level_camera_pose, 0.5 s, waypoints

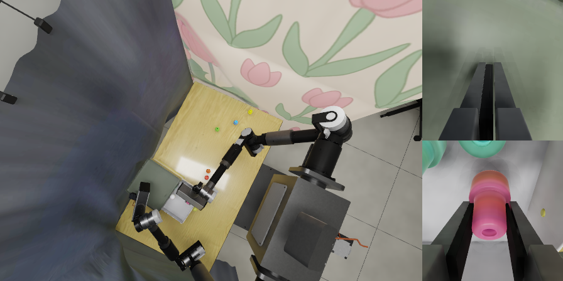R -121 1236 -188, -23 91 -35, 83 0 -55, 18. L -338 1130 -112, -24 91 35, 28 -28 92, 0. Camera 1359, 0 99 12, 100 0 0
R470809203477591465583500445018 L415782222476591535528472592000

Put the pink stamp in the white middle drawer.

R469811203476590465583500445030 L415782222476590535528472592000
